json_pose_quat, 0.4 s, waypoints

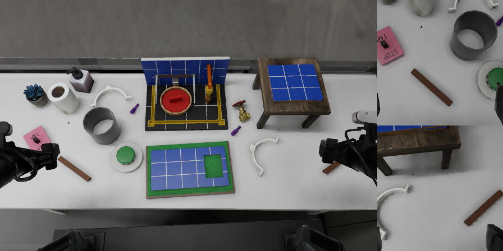R 205 -353 276, 57 -8 -82, -14 -99 0, 82. L 208 356 277, 57 7 -82, 12 -99 0, 96. Camera 3 5 849, 42 -1 -91, -2 -100 0
{"right": {"position": [0.205, -0.353, 0.276], "rotation": [0.020, 0.952, -0.070, 0.299], "gripper": 0.082}, "left": {"position": [0.208, 0.356, 0.277], "rotation": [0.018, -0.952, -0.055, -0.302], "gripper": 0.096}}

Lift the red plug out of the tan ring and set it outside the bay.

{"right": {"position": [0.310, -0.241, 0.220], "rotation": [0.055, 0.951, -0.066, 0.297], "gripper": 0.056}, "left": {"position": [0.208, 0.357, 0.277], "rotation": [0.019, -0.951, -0.055, -0.302]}}
